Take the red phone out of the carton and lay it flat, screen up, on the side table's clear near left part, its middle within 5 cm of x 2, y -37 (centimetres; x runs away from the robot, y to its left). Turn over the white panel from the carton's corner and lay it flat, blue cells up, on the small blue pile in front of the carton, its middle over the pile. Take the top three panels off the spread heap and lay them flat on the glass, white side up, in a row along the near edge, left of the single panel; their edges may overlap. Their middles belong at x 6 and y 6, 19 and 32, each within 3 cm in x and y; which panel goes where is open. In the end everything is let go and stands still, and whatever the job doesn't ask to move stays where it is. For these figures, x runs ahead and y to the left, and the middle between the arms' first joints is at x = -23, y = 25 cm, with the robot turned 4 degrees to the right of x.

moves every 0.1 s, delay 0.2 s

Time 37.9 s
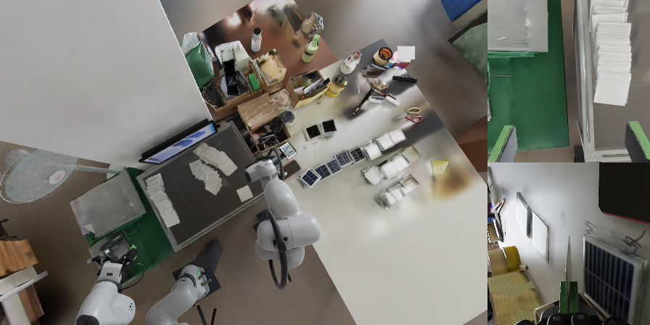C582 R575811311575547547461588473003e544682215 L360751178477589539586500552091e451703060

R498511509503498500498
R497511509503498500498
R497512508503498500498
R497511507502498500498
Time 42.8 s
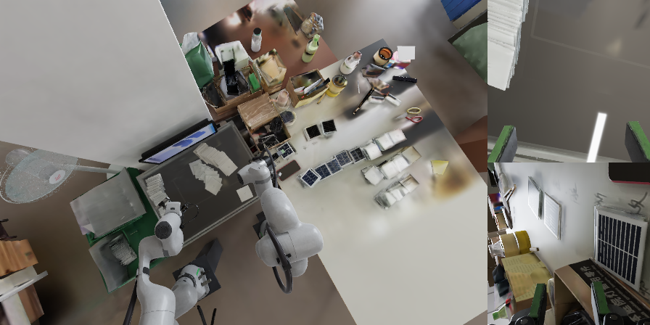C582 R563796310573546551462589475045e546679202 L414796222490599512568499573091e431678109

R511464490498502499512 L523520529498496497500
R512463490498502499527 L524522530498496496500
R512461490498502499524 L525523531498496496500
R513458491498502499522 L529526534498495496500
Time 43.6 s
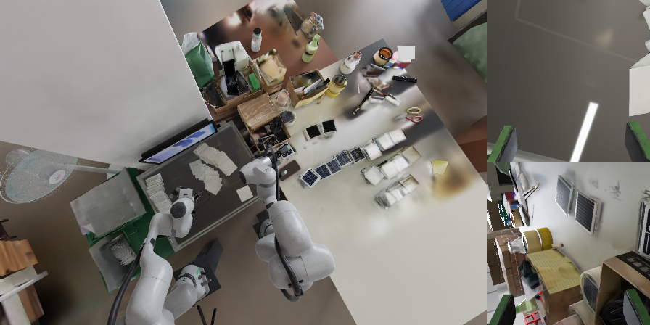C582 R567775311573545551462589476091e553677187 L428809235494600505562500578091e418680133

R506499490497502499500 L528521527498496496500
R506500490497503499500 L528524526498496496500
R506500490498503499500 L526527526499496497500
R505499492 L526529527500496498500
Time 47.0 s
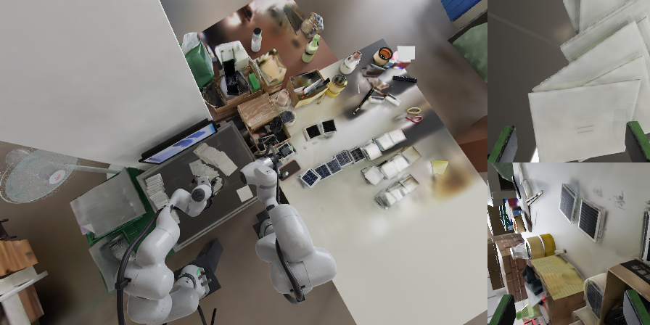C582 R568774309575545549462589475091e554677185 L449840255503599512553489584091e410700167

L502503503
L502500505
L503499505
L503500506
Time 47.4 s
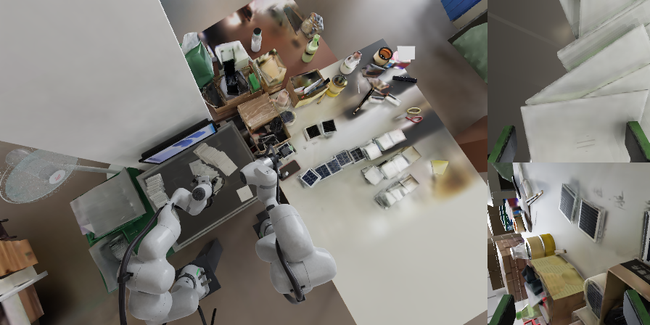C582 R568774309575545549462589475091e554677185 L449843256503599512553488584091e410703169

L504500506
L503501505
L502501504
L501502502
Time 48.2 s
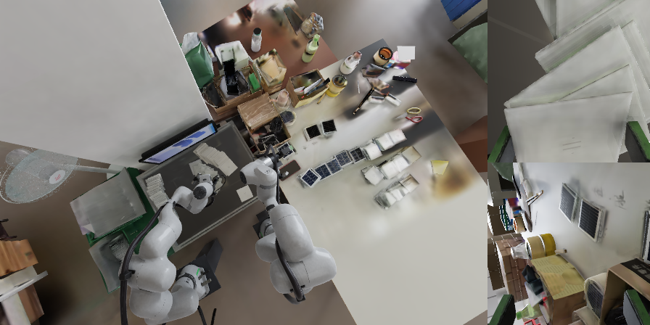C582 R568774309575545549462589475091e554677185 L451843259504599513553487584091e411704171

L499506500
L499504500
L499503500
hold
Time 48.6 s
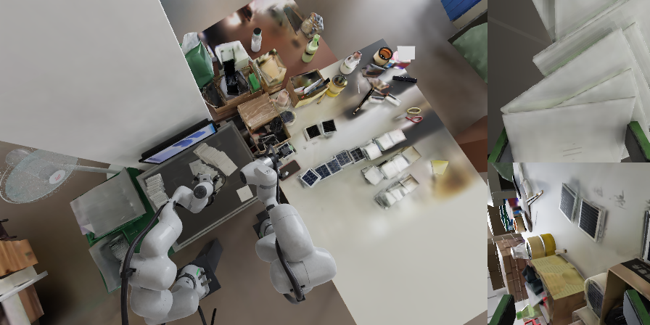C582 R568774309575545549462589475091e554677185 L451844259504599513553487584091e411705172

hold
hold
hold
L499500499499500500492
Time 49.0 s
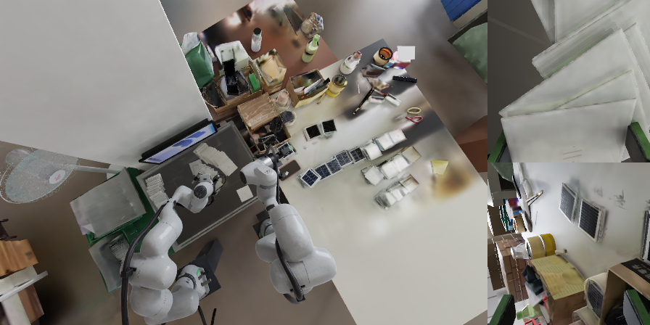C582 R568774309575545549462589475091e554677185 L451845260504599513553487584091e411705172

L499500499499500500492
L499501498499500500494
L499501497499500501494
L499501497499500501494
L499501497
L499501497
L499501497
L499501498
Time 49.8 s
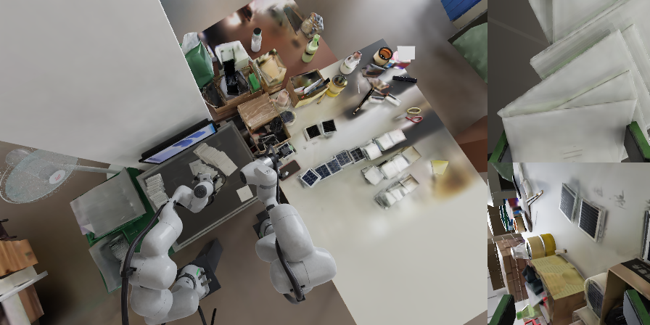C582 R568774309575545549462589475091e554677185 L451844260504599513553487584089e411705172

L499501498
L499495497
L499488496
L501479493
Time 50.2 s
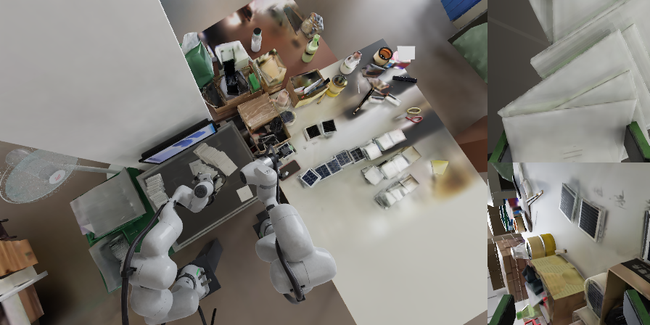C582 R568774309575545549462589475091e554677185 L451844260503599512553488584089e411705172

L503470490
L505471492
L504475492
L502481493
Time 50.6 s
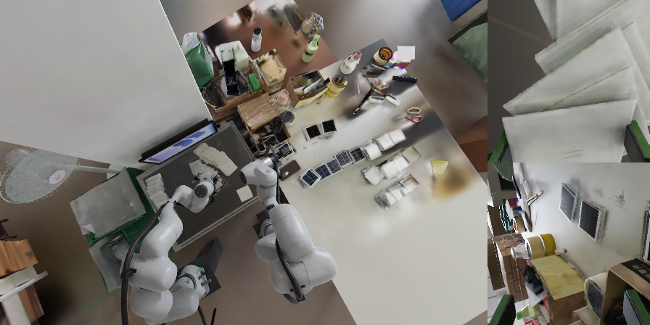C582 R568774309575545549462589475091e554677185 L451841259502599511554490584089e411704171

L501487494
L501489495
L502489495
L501490497
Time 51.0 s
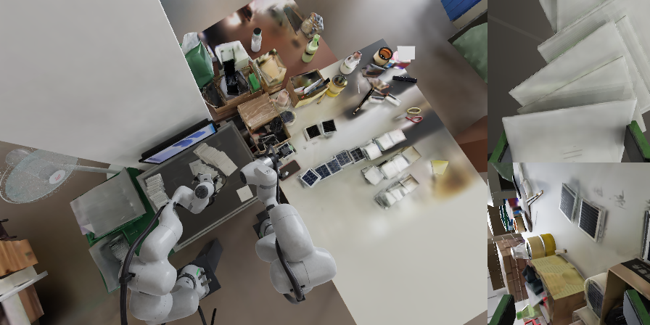C582 R568774309575545549462589475091e554677185 L451839258501599511553490584089e412701168

L501491498
L501495500
L501498501
L502501501
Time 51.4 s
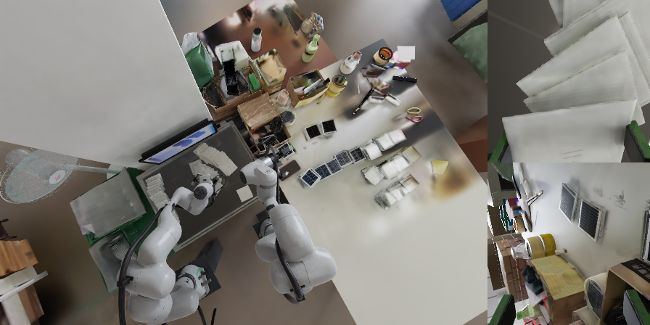C582 R568774309575545549462589475091e554677185 L451836257502599511553489584089e411700167

L502502502
L502502502
L501502503
L501502503
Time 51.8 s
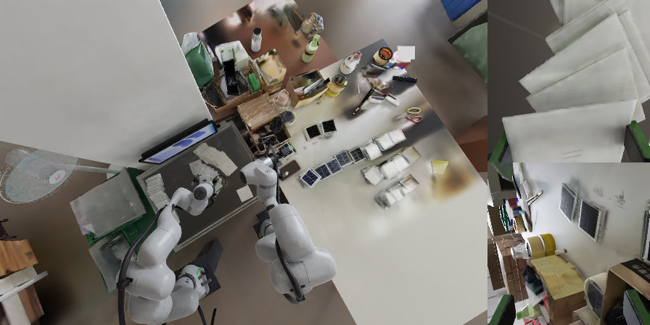C582 R568774309575545549462589475091e554677185 L451836257502599512554489584089e412699166

L501502502
L501502502
L500502501
L500502501
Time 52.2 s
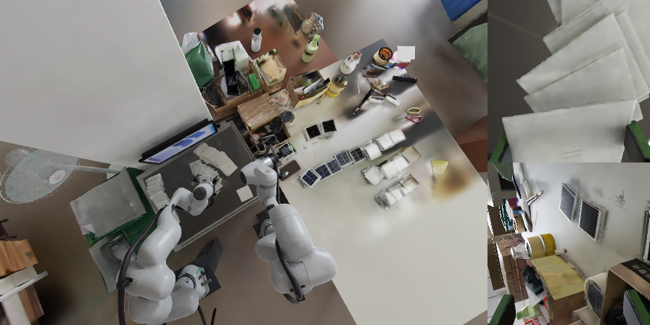C582 R568774309575545549462589475091e554677185 L451836257503599512553488584089e411699166

L494503487498503499479
L489503473497507498490
L484502462496509498490
L480499454496510499490
L478494451497510499490
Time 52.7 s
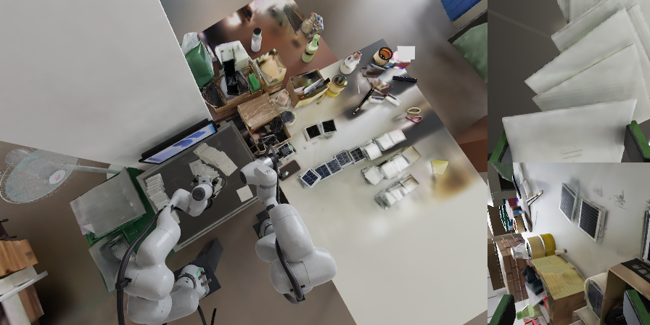C582 R568774309575545549462589475091e554677185 L450838253506599509557489581089e409698165

L479492449497510500490
L479491448497511500490
L479491448497511501490
L479491449498511501490
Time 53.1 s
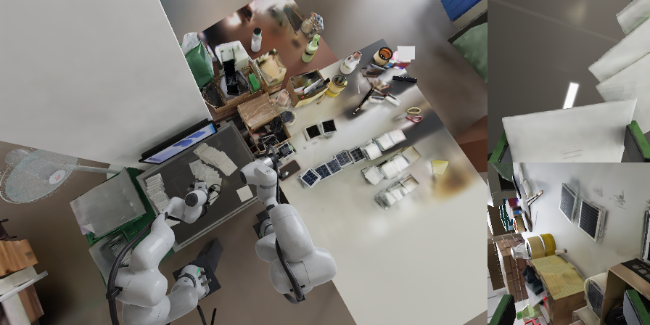C582 R568774309575545549462589475091e554677185 L444840239509600504565491575089e405695160

L479491449498511501490
L478492449498511501490
L478492450498511501490
L477493450498511501490
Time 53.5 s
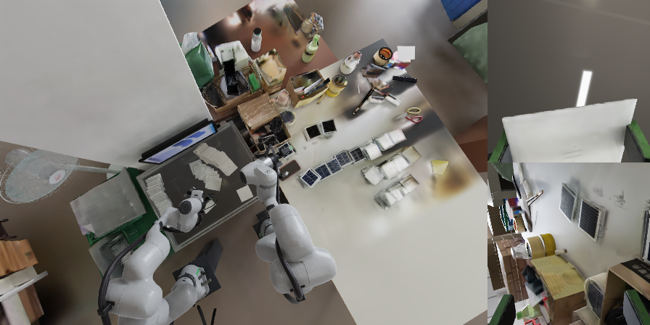C582 R568774309575545549462589475091e554677185 L439839225512599499573492568089e403690153

L478494453498511502490
L479495457498510502490
L484494468499508503490
L487499476500506503490
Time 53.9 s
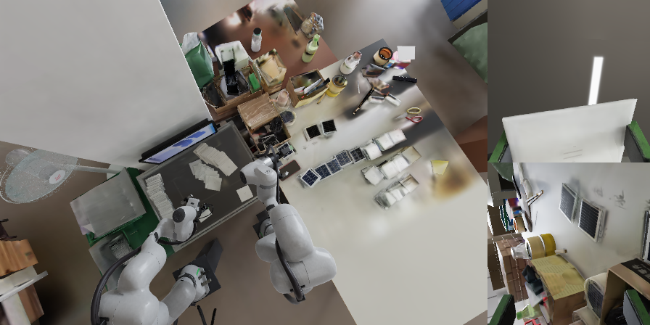C582 R568774309575545549462589475091e554677185 L433840211514599494579493560089e402686146

L489503482501505503490
L492505486501504503490
L492506488501503503490
L492505492501503503490
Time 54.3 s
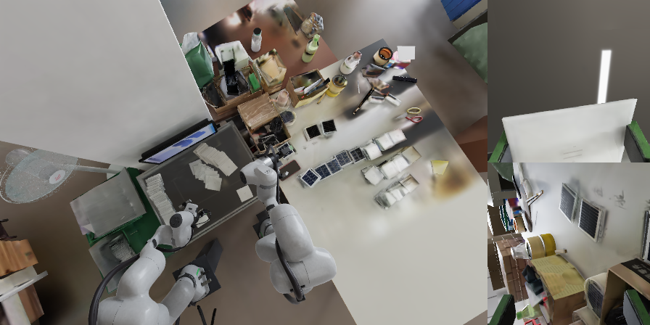C582 R568774309575545549462589475091e554677185 L431841204514599492582493557089e403685143

L493503495501502503490
L496504497501502502490
L498506499501502502490
L499507499
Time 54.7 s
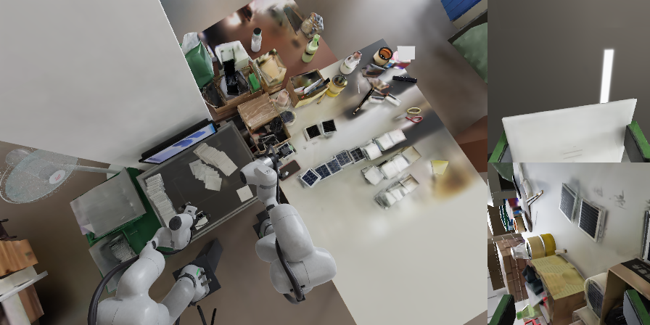C582 R568774309575545549462589475091e554677185 L429843201513599492582494557089e402685143

L500508500
L501505501
L502503502
L502501503
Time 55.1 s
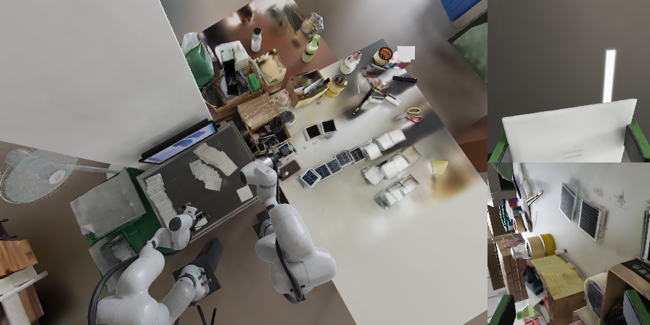C582 R568774309575545549462589475091e554677185 L428845200512599492583494555089e402686144

L502500503
L502500503500500502514
L502500503
L502500503
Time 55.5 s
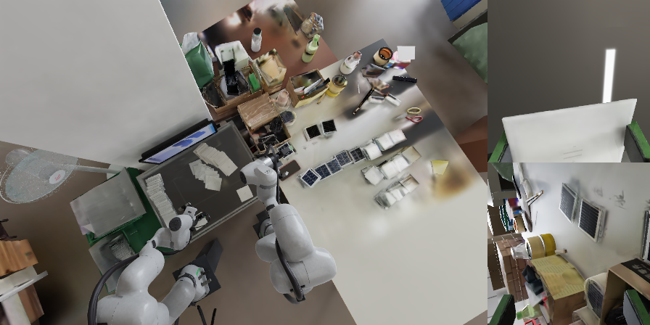C582 R568774309575545549462589475091e554677185 L428845200512599492583494555089e402686145

L501499503
L500499504
L498499503
L498500501
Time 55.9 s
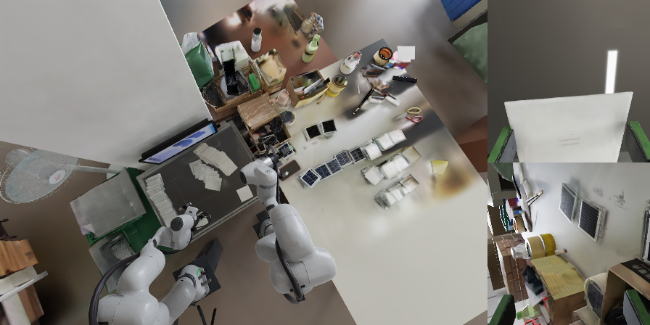C582 R568774309575545549462589475091e554677185 L429845201511599492584495555091e402686145

hold
hold
hold
hold
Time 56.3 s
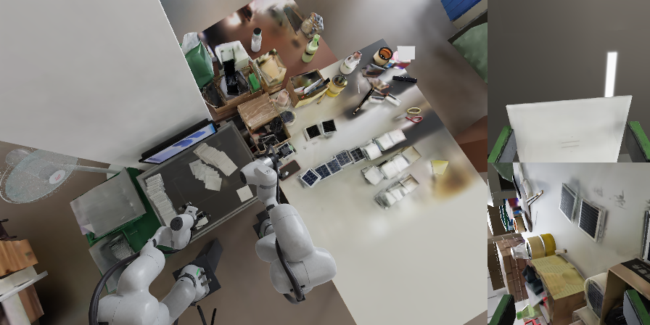C582 R568774309575545549462589475091e554677185 L428845201511599493583495555091e402686144

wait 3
L502486505500497500500
L505472511501495501500
L509467523502491502500
L509466531503489504500
L507473529502488504500
L511477532502486503500
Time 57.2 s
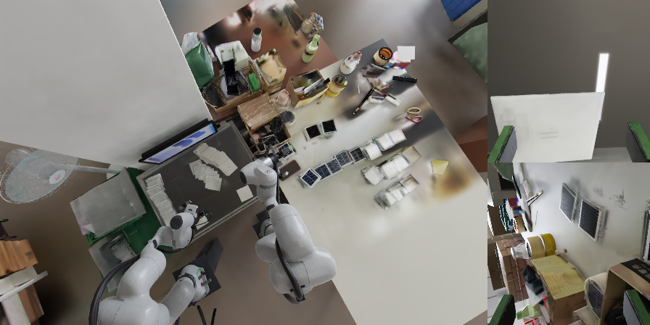C582 R568774309575545549462589475091e554677185 L431839207512599495579493561091e404684142

L514481535502484503500
L516483537502483502500
L516486540503482503500
L517488543503482502500
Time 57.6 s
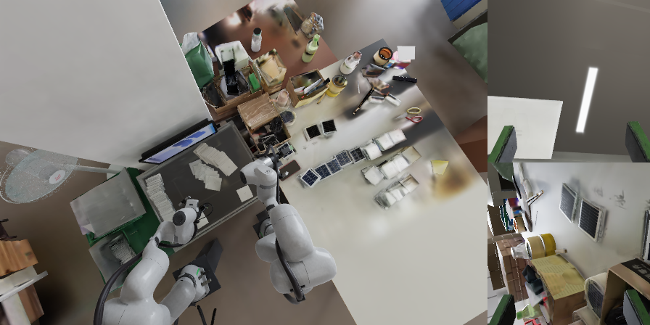C582 R568774309575545549462589475091e554677185 L435833218510600500569493572091e408684142

L516492541502483502500
L517496542502482501500
L518499544502481501500
L517502542501482500500
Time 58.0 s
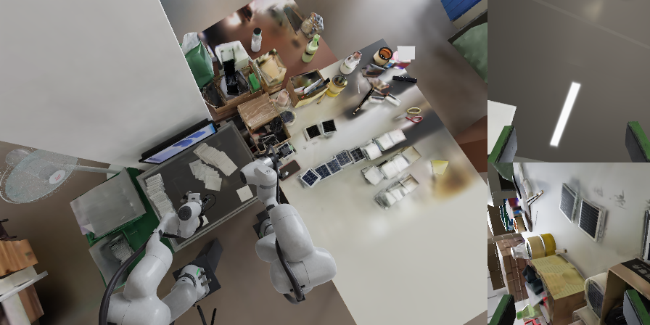C582 R568774309575545549462589475091e554677185 L440829230506600506555492583091e410685146

L518504543501482500500
L517506543501482501500
L516507542502483501500
L512507531501488501500
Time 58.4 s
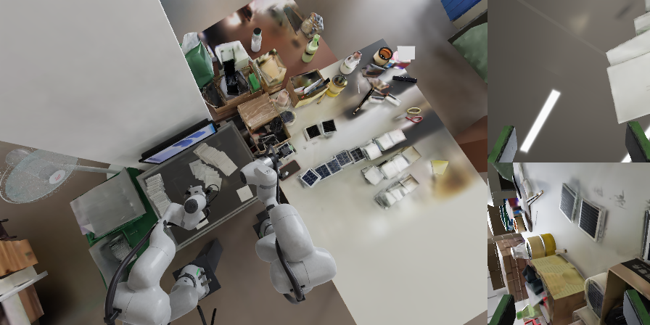C582 R568774309575545549462589475091e554677185 L446829243504599510539489592091e411689153

L510507526500490501500
L507506523500491501500
L506505522500491501500
L506504519501492501500
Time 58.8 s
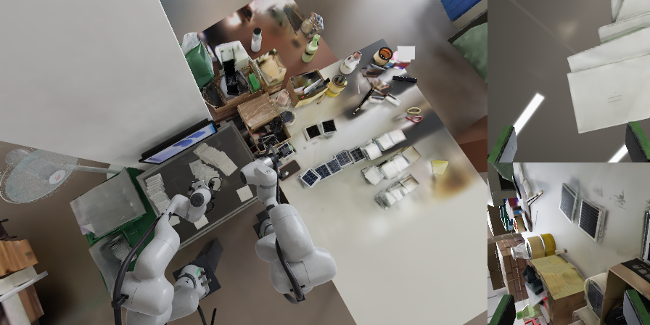C582 R568774309575545549462589475091e554677185 L450830251502599512528488595091e413693159

L505504516500494501500
L504504513500495501500
L503504511500495500500
L502504510500495500500
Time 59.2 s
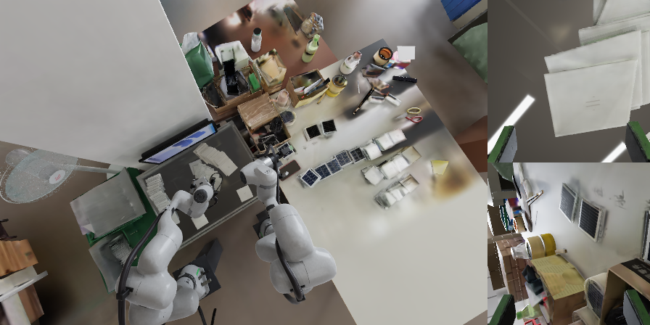C582 R568774309575545549462589475091e554677185 L452830256500599513521487597091e415695162

L502504510500496501500
L502504509500496501500
L502503506
L501503503
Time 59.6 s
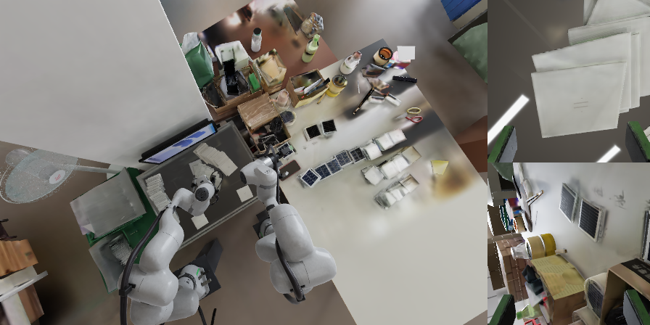C582 R568774309575545549462589475091e554677185 L453831259499599514517486597091e416696164

L499502501
L498502500
L498502500
L499502500
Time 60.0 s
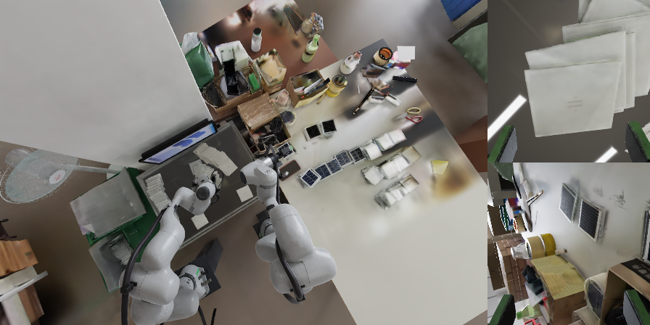C582 R568774309575545549462589475091e554677185 L453831260499599515516486598091e416697164

hold
hold
hold
hold
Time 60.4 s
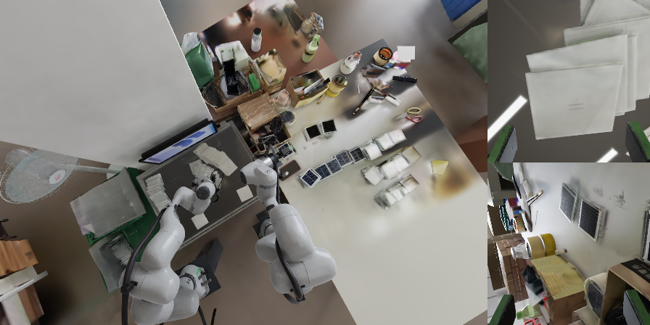C582 R568774309575545549462589475091e554677185 L453832260499599514516486598091e416698165

hold
L497513501
L495523501499500500500
L495530502
L498526503
L501522505
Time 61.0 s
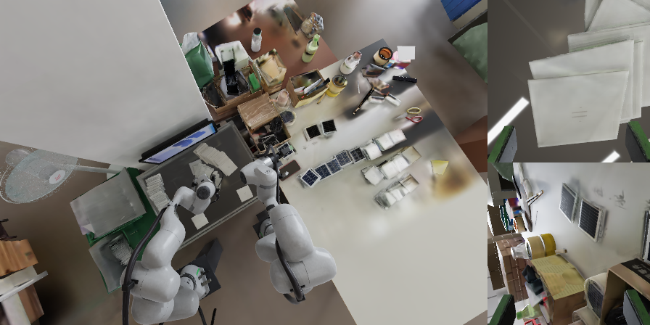C582 R568774309575545549462589475091e554677185 L451836259497599512516489598091e416699166

L503518506502501497500
L503511506502501497500
L504507506502501497500
L504503506503501498500
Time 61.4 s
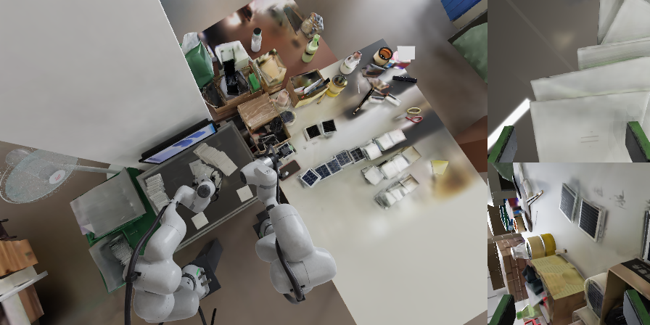C582 R568774309575545549462589475091e554677185 L450842259497599510516490598091e416702170

L504501508503501498500
L504500509503501498500
L504500510502500498500
L504500511502500498500
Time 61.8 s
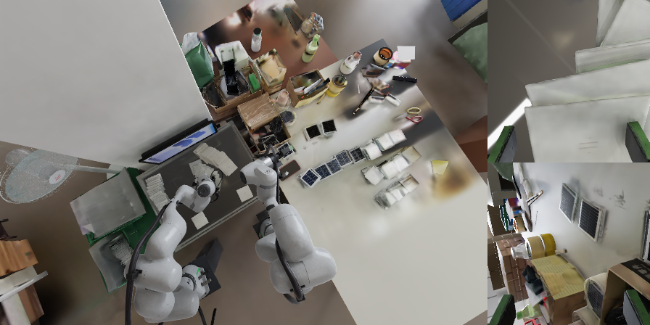C582 R568774309575545549462589475091e554677185 L450843260497599511516490598091e416704171

L504501509
L504501507
L503502505
L503502504
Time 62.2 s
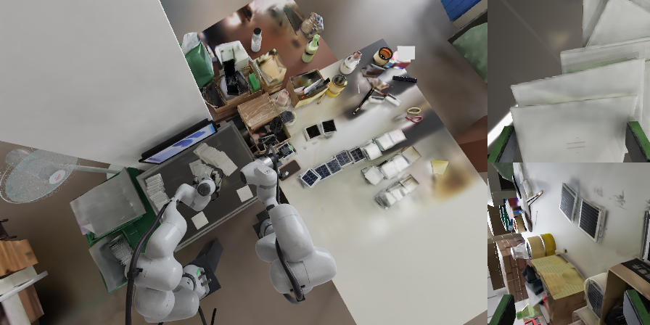C582 R568774309575545549462589475091e554677185 L451843263498599512516489598091e416704172

L502503504
L502505503
L501506503
L501506503
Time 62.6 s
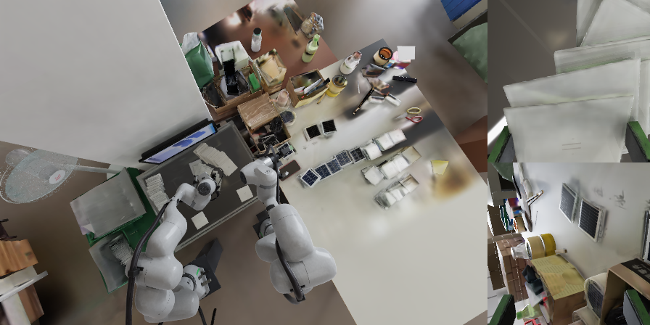C582 R568774309575545549462589475091e554677185 L451843263498599512515489598091e417705172

L502504503
L502503503
L502503502
L502503501
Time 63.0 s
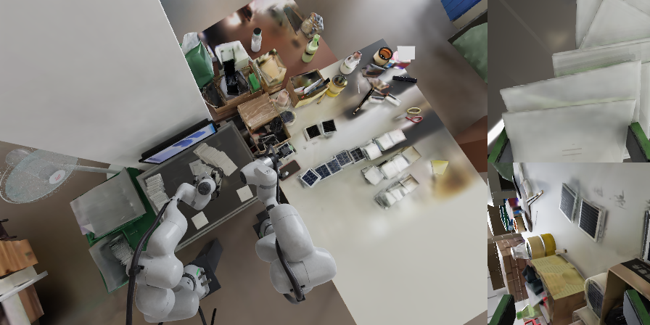C582 R568774309575545549462589475091e554677185 L451844264498599512515489598091e417706173

L502503501
L502502501
L502502501
L502502501
L501502501
L501502500
hold
L500502499
